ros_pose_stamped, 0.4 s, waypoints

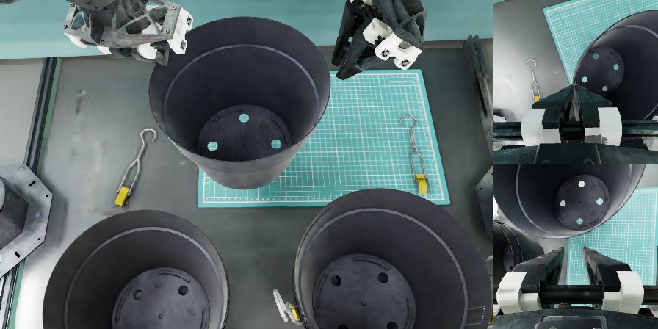R 119 -107 282, -23 54 -81, 97 5 -24, 27. L 128 139 289, 20 -30 -93, -29 -93 23, 1. Camera -275 16 767, 45 1 -89, -1 -100 -2
right_pose: {position: {x: 0.1189, y: -0.1071, z: 0.2824}, orientation: {x: -0.678, y: -0.668, z: -0.112, w: 0.286}}
right_gripper: {position: 0.0274}
left_pose: {position: {x: 0.1285, y: 0.1389, z: 0.2887}, orientation: {x: 0.974, y: -0.134, z: 0.122, w: 0.136}}
left_gripper: {position: 0.0013}

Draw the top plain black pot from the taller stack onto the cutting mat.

right_pose: {position: {x: 0.1742, y: -0.0944, z: 0.2748}, orientation: {x: -0.719, y: -0.637, z: -0.106, w: 0.256}}
right_gripper: {position: 0.0280}
left_pose: {position: {x: 0.1409, y: 0.1412, z: 0.2493}, orientation: {x: 0.978, y: -0.106, z: 0.124, w: 0.128}}
left_gripper: {position: 0.0000}
